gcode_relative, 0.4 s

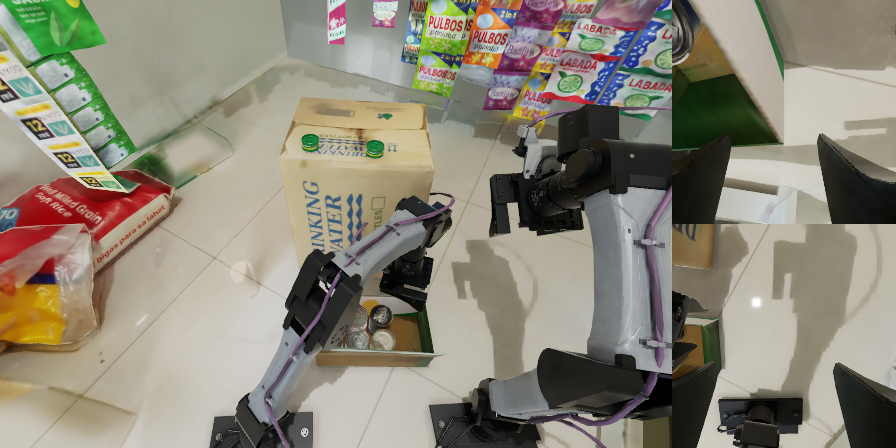R 271 -280 318, 50 -2 -87, -2 -100 1, 87. L 249 -131 104, -12 -2 -99, 92 -38 -11, 64. Camera -81 65 797, 63 -1 -78, -5 -100 -2

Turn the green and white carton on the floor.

T2 G91 G1 X-0.8 Y1.1 Z-19.7 A-0.2 B-0.2 C-0.6 S57.5
